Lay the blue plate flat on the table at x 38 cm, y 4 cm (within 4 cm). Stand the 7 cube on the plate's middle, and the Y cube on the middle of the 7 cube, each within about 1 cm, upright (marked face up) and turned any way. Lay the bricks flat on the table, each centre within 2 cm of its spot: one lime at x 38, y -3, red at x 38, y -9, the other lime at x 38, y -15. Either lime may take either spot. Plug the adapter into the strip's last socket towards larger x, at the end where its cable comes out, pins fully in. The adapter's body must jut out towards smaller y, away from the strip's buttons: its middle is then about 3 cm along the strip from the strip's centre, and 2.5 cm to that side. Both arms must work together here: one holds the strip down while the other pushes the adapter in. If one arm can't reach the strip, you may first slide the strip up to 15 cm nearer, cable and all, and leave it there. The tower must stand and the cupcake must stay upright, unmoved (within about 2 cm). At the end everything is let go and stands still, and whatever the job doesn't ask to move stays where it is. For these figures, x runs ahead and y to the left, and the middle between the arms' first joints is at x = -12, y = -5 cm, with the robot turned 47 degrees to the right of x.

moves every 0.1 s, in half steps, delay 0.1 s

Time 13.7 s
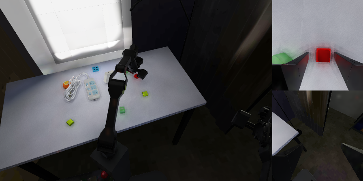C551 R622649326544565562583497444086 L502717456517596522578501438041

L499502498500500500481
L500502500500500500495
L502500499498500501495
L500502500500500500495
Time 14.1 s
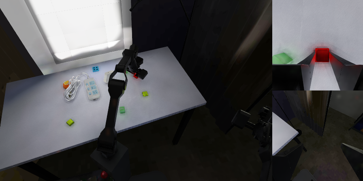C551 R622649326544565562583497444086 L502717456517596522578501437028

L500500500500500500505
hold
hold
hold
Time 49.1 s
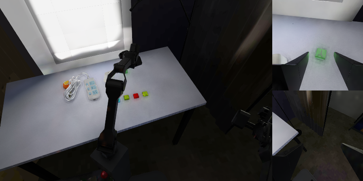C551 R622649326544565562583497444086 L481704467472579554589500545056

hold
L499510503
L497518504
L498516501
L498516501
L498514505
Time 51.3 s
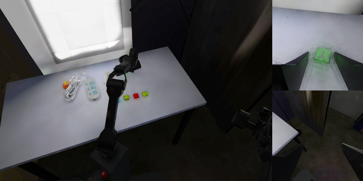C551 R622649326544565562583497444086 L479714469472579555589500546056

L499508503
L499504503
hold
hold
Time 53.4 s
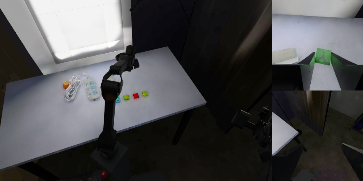C551 R622649326544565562583497444086 L477702459475579555591500541028

hold
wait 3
L498496496
L495490482500502500490
L492484464500504500490
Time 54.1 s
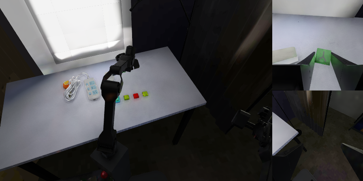C551 R622649326544565562583497444086 L476702458475579555591500541028

L488478445498506501490
L485476431498508501490
L483476416500510500490
L482484405500512500490
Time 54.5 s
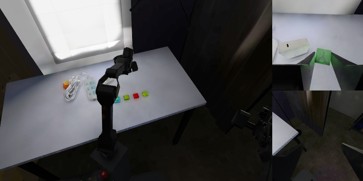C551 R622649326544565562583497444086 L474697447477580556593501537028

L483490398500512500490
L483500393500512500490
L482508396500510500490
L486516403500510500490
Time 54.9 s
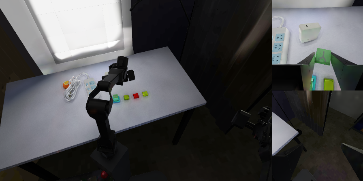C551 R622649326544565562583497444086 L471695426482580558596500529028

L488518415500508500490
L491520430500508500490
L495518448
L496512468
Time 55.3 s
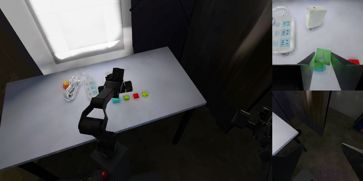C551 R622649326544565562583497444086 L469699409486580559597500523028

L498504488
hold
hold
hold
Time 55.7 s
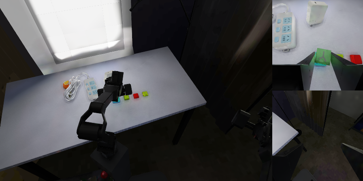C551 R622649326544565562583497444086 L468700407486580559597500523028

hold
L501514502
L501536502
L500542500
L499524498
L499508498
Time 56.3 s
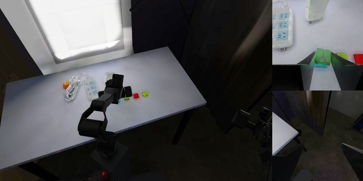C551 R622649326544565562583497444086 L468705407486579559597500523028

hold
hold
hold
L500500500500502500540
L500498500501502502540
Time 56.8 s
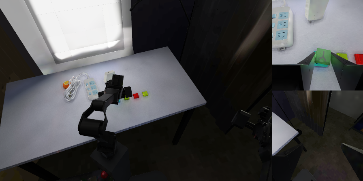C551 R622649326544565562583497444086 L468706407486579559597500523038

L500500500498500501540
L500500500500500500527
L500494500500500500510
L500488500
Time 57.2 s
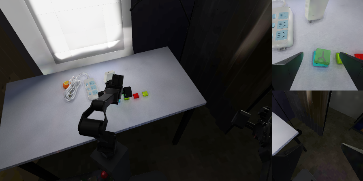C551 R622649326544565562583497444086 L468705407486580559597500523088

L497474504
L493468504498498501500
L474456514491496500500
L457448526487494500500
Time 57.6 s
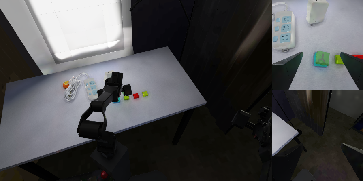C551 R622649326544565562583497444086 L466699408485581557597501525086

L467466518491496500500
L491488505
hold
hold
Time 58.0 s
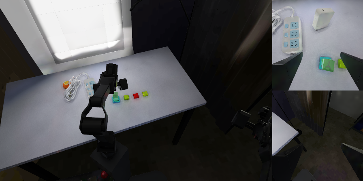C551 R622649326544565562583497444086 L462695411484583553597502526086

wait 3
L488504507497498499500
L455512522490494499500
L412526535480488497500
L379540537473484492500
L366548530474484489500
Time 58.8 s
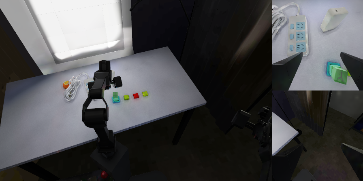C551 R622649326544565562583497444086 L450699415483588544595503532086

L382546517477488487500
L421534505486492492500
L466514500495496496500
L494504501
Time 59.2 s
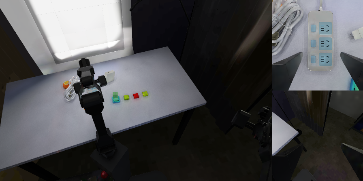C551 R622649326544565562583497444086 L430707417486594531592501539086

hold
hold
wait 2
L496518505
L495554512
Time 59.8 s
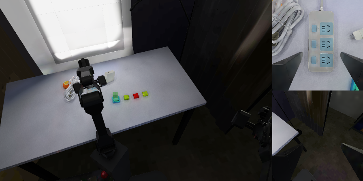C551 R622649326544565562583497444086 L430708418486594531592500539086

L495566512
L499538507
L498508501
hold
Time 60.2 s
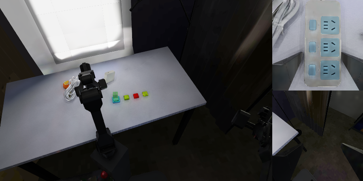C551 R622649326544565562583497444086 L429716419487594531592500539086

hold
hold
L500500500500500500472
L500500500500500500472
L500498500500500500487
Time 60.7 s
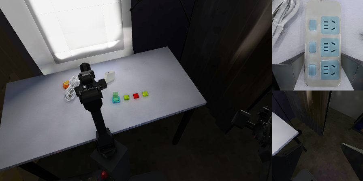C551 R622649326544565562583497444086 L429716419487594531592500539066

L500500500500500500493
L501500502500500500493
L500500500500500500493
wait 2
L506500490
L517496464
L531496431
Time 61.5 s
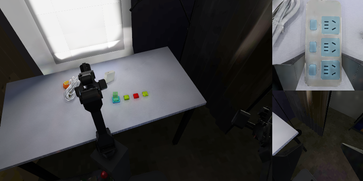C551 R622649326544565562583497444086 L430716418487594531592500539066

L537498409
L539506405
L535508417498500501490
L522508445
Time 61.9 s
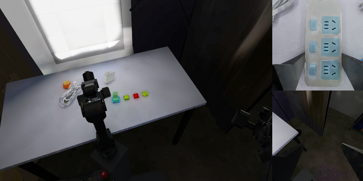C551 R622649326544565562583497444086 L439716399487594531592500539066

L508504477
L502500495
L500502496
hold
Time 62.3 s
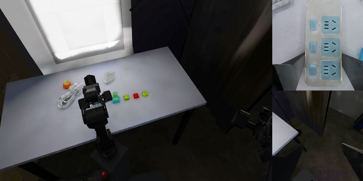C551 R622649326544565562583497444086 L440716396487594531592500539066

hold
L499502498500498500517
L499502498500500500517
L499500498500500500512
hold
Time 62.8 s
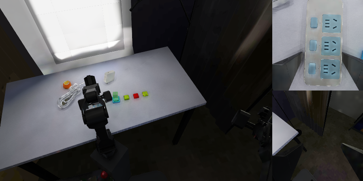C551 R622649326544565562583497444086 L440717396487594530592500539081

L501490502
L499480503
L499468510498504501500
L500460516498508501500
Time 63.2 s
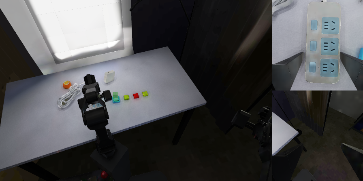C551 R622649326544565562583497444086 L440714396487594530592500539081

L500446534495516503500
L502436549491524505500
L503430555492528507500
L502430554492530507500
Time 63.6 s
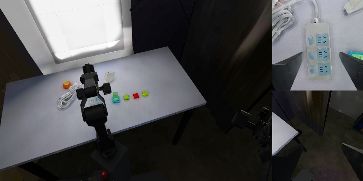C551 R622649326544565562583497444086 L440703404488595528596504527081

L505432552492530507500
L507430551492530507500
L508432548491528505500
L508430548491528505500
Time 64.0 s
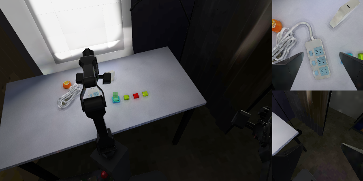C551 R622649326544565562583497444086 L441687415490596525599509504081

L509432545492528507500
L512432543492528507500
L507460526495518503500
L503488510498506501500
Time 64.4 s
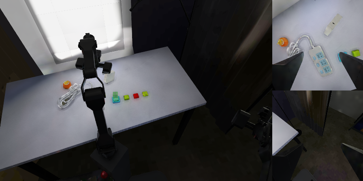C551 R622649326544565562583497444086 L443675423491597521598512485081

hold
hold
hold
L503506510498508501500
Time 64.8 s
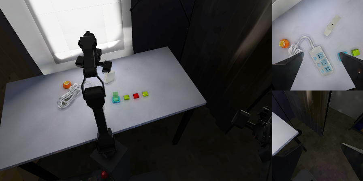C551 R622649326544565562583497444086 L443676423491597521598512486081

L514524534493526504500
L528546560486550508500
L539564575482566510500
L545572574484568509500
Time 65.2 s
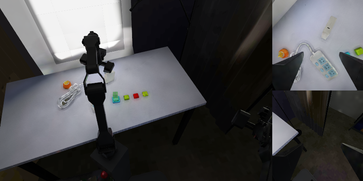C551 R622649326544565562583497444086 L446682431492598517592514463081

L543568561489560508500
L530548538491540505500
L513520516496518502500
L502502504
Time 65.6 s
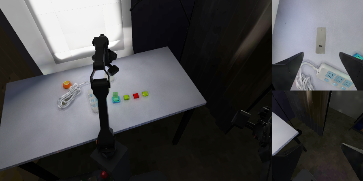C551 R622649326544565562583497444086 L454694440494599511572512432081

hold
hold
hold
L499524503496500500500
L498568505488500500500
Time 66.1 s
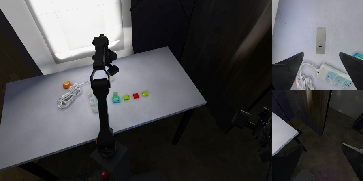C551 R622649326544565562583497444087 L454695441494599511572512431081

L498580505486500499500
L499548503490500499500
L500508500
L498496501
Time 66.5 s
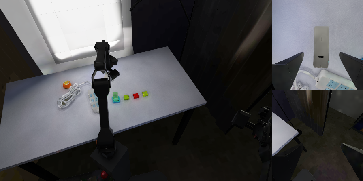C551 R622649326544565562583497444087 L453706441495600504572507431081

hold
hold
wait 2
L500500500500500500460
L500498500500500500460
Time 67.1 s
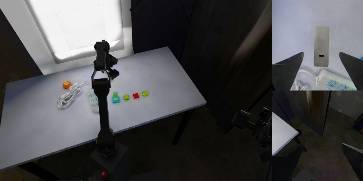C551 R622649326544565562583497444087 L453705441495600504572507431067

L503498501500500500460
L500500500500500500460
L499500498500500500476
L500500500500500500478
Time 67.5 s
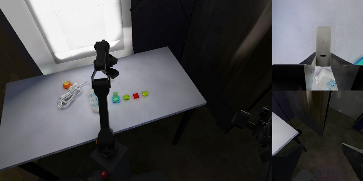C551 R622649326544565562583497444087 L453705441495600505572507431023

L502502499500500500478
L500500500500500500478
hold
hold
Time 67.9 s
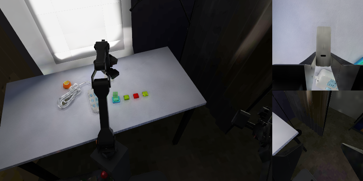C551 R622649326544565562583497444087 L453705441495600504572507431023

L500492500
L500486500
L494472494502502499490
L490460490505504497490
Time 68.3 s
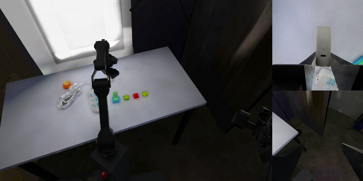C551 R622649326544565562583497444087 L453703440495600504572506430023

L477448474502512492490
L464438458500518488490
L459434450504522486490
L462434448508522489490
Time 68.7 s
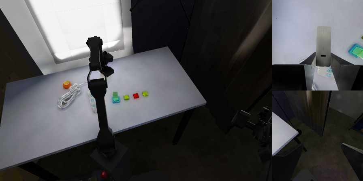C551 R622649326544565562583497444087 L447692433503600505564502424023

L480460472508514493490
L494484489
hold
hold
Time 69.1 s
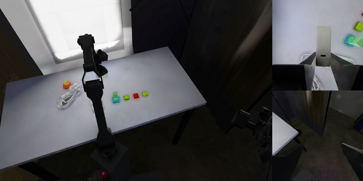C551 R622649326544565562583497444087 L445687429507599508559503419023

hold
L495500496501502497490
L486506483502508495490
L475514463500516488490
L471520447501522486490
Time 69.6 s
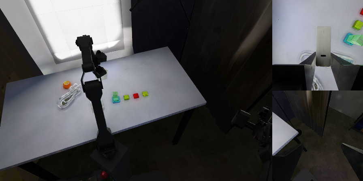C551 R622649326544565562583497444087 L442688426512599508555500417023

L470524437504524482490
L473526435508524482490
L480524438511522483490
L487520448510518485490
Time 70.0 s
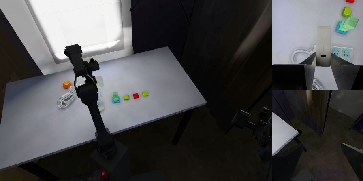C551 R622649326544565562583497444087 L437692413526596510541498409023

L495512466509510491490
L500504487505504497490
hold
hold
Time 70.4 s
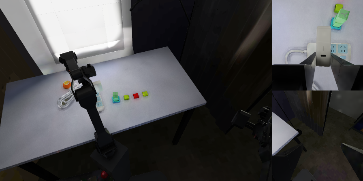C551 R622649326544565562583497444087 L436694408530594513537500407023

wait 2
R498500508500498500500
R489498531502492499500
R478496564504484498500
R462496598505476497500
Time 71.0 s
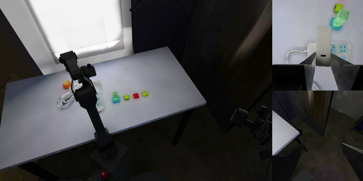C551 R620649332541565565586497449087 L436694408530594513537500407023

R439498627507468496500
R414502647507462496500
R381510661510458497500
R346518669511452499500
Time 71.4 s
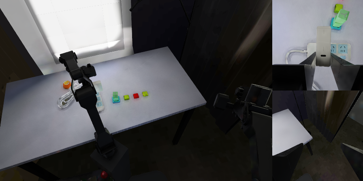C551 R607650357527561575595497469087 L436694408530594513537500407023

R309530664511450499500
R277540651511448499500
R244552628513446500500
R223562597513446502500
